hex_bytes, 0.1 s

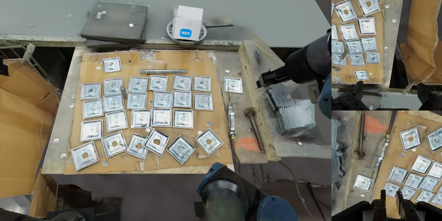R 309 432 315, -13 94 31, -96 -4 -29, 20. L -392 344 261, -5 89 44, -99 -1 -11, 88. Camera 752, 4 89 45, 100 -4 0

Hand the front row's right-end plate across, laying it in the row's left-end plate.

88385293A7A989478AC9E800800800800800800000
